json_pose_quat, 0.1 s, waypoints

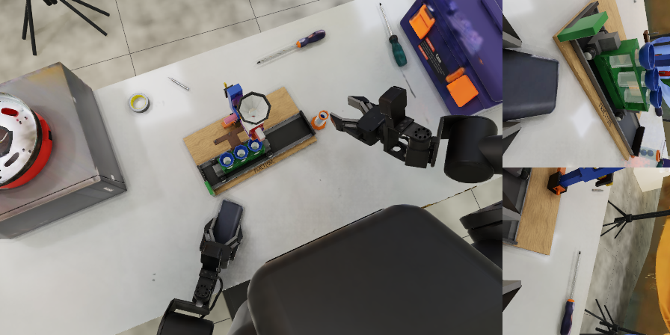R 342 -275 192, 79 31 -53, 37 -93 0, 59. L 179 121 16, 70 -52 -50, -60 -80 0, 71. Camera 158 49 893, 18 -7 -98, -36 -93 0
{"right": {"position": [0.342, -0.275, 0.192], "rotation": [0.091, -0.859, -0.163, -0.477], "gripper": 0.059}, "left": {"position": [0.179, 0.121, 0.016], "rotation": [0.158, 0.822, -0.271, 0.475], "gripper": 0.071}}

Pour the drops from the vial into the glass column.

{"right": {"position": [0.342, -0.276, 0.192], "rotation": [0.090, -0.859, -0.163, -0.478], "gripper": 0.060}, "left": {"position": [0.179, 0.121, 0.030], "rotation": [0.160, 0.823, -0.271, 0.472], "gripper": 0.030}}
